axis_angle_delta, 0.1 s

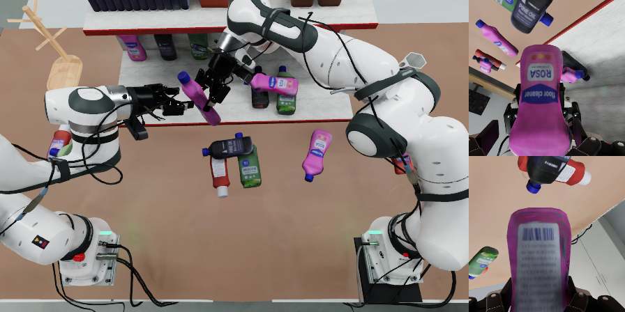R 383 124 274, -67 51 -54, -72 -60 34, 64. L 377 160 327, 39 -78 -48, 75 58 -33, 88. Camera -94 15 1044, 36 0 -93, 0 -100 0

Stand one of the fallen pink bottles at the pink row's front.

right position: 0.0 0.0 0.0; gripper: 2.4
left position: 1.7 -1.7 -1.2; rotation: 0.57 0.37 0.73 0.5
